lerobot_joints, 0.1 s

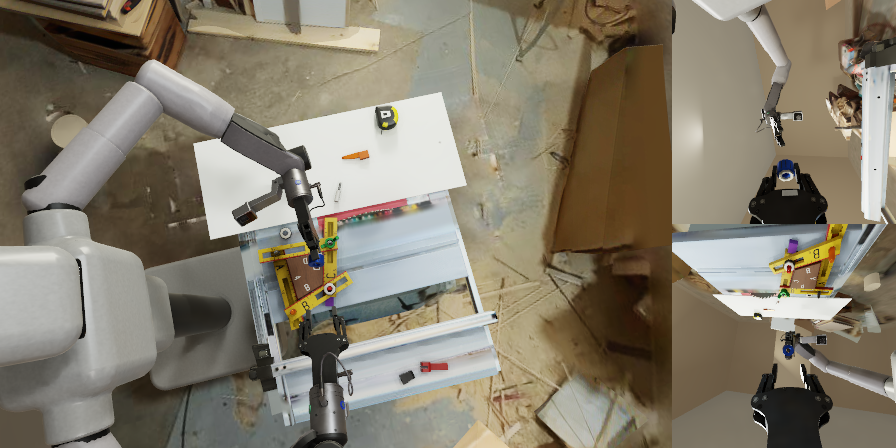R joints 79 65 -65 -99 -122 -30 -62, 428 -96 306, 12 86 -49, -99 11 -6, 41. L joints -78 46 108 -79 40 -39 60, 441 22 262, 5 -95 30, 13 -29 -95, 32. Camera 460 -84 1135, 4 18 -98, 97 -23 0
{"right_j1.pos": 79.0, "right_j2.pos": 64.8, "right_j3.pos": -65.4, "right_j4.pos": -98.7, "right_j5.pos": -122.5, "right_j6.pos": -29.6, "right_j7.pos": -61.9, "right_grip.pos": 58, "left_j1.pos": -77.8, "left_j2.pos": 45.7, "left_j3.pos": 107.9, "left_j4.pos": -78.6, "left_j5.pos": 39.6, "left_j6.pos": -39.1, "left_j7.pos": 60.3, "left_grip.pos": 45}

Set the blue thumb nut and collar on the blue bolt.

{"right_j1.pos": 79.0, "right_j2.pos": 64.8, "right_j3.pos": -65.4, "right_j4.pos": -98.7, "right_j5.pos": -122.5, "right_j6.pos": -29.6, "right_j7.pos": -61.9, "right_grip.pos": 58, "left_j1.pos": -68.0, "left_j2.pos": 41.0, "left_j3.pos": 103.6, "left_j4.pos": -77.0, "left_j5.pos": 34.6, "left_j6.pos": -37.8, "left_j7.pos": 66.1, "left_grip.pos": 0}
